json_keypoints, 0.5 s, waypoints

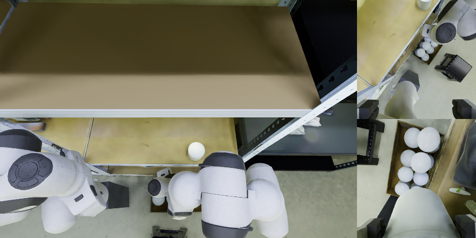R 64 -42 -21, 10 -31 -95, 94 33 -1, 76. L 33 224 442, 2 -2 -100, -81 -59 0, 78. Camera -23 -48 1092, 41 0 -91, 2 -100 1
{"right": {"points": [51.7, -4.2, 92.5, 18.4, -57.5, -20.5, 109.0, -25.6, -21.4]}, "left": {"points": [31.0, 226.6, 561.5, -6.4, 194.9, 441.5, 72.6, 252.9, 441.6]}}

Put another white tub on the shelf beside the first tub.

{"right": {"points": [100.1, 16.7, 210.9, 88.1, -41.6, 98.3, 158.9, 6.2, 98.4]}, "left": {"points": [32.1, 226.8, 561.7, -6.1, 195.1, 441.9, 73.0, 253.0, 441.6]}}
